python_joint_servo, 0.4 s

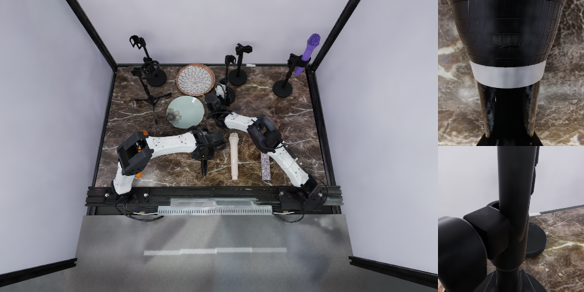R joints 49 155 113 24 64 14, 544 -61 74, 93 -33 -14, -33 -94 3, 19. L joints -64 120 85 -52 -6 -65, 189 48 20, 11 -1 -99, 0 -100 1, 34. Camera -144 -14 1034, 35 -1 -94, -1 -100 1
right.servo_j([0.856, 2.700, 1.978, 0.410, 1.109, 0.252])
right.gripper.move(0.019)
left.servo_j([-1.117, 2.098, 1.486, -0.905, -0.105, -1.131])
left.gripper.move(0.034)

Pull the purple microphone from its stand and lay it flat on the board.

right.servo_j([0.858, 2.679, 1.968, 0.454, 1.122, 0.258])
right.gripper.move(0.093)
left.servo_j([-1.128, 2.043, 1.565, -1.032, -0.120, -1.134])
left.gripper.move(0.093)
